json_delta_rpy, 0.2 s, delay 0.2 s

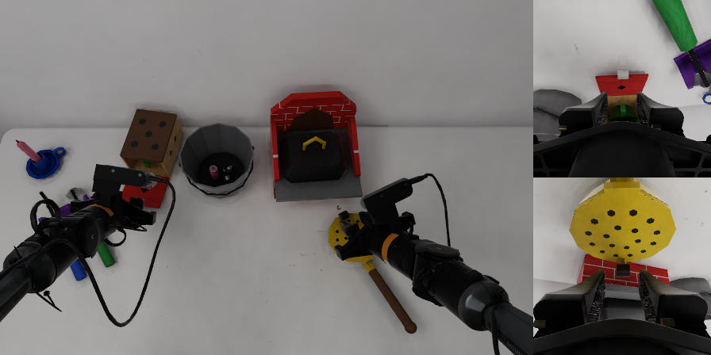R 388 -163 82, 58 28 -77, -43 90 0, 34. L 433 264 73, 57 -3 -82, 14 99 7, 38. Camera 143 -3 776, 44 0 -90, 0 -100 0

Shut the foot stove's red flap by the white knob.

{"left": {"position": {"x": -4.0, "y": -0.2, "z": -2.4}, "rotation": {"roll": -0.9, "pitch": 2.7, "yaw": 0.1}}}
